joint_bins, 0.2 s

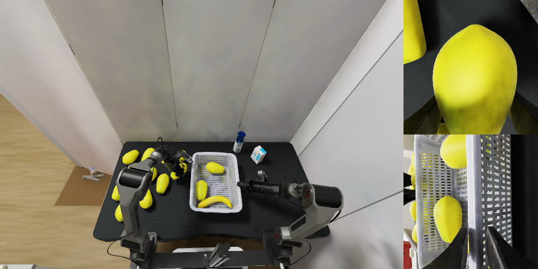R joints -8 95 -22 95 53 -79, 260 -166 104, 38 76 -52, -3 -55 -83, 14. L joints -15 112 -70 -13 49 38, 356 176 73, 4 -19 -98, -69 -71 11, 63. Camera -125 70 977, 64 -3 -76, -2 -100 3

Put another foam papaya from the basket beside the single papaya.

128 128 128 128 128 128 14 128 131 130 127 123 130 116
